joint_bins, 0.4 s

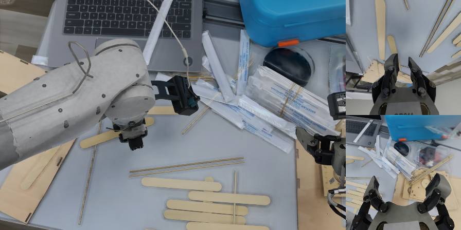R joints -99 -79 94 -128 -77 -5 66, 454 -235 144, 81 13 -58, 16 -99 0, 126. L joints 15 -72 11 -68 14 -22 -67, 464 109 41, 0 0 -100, -95 -31 0, 24. Camera 116 29 1023, 37 1 -93, 2 -100 0

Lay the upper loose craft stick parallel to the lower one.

128 128 128 128 128 128 128 255 129 133 128 136 128 123 131 51
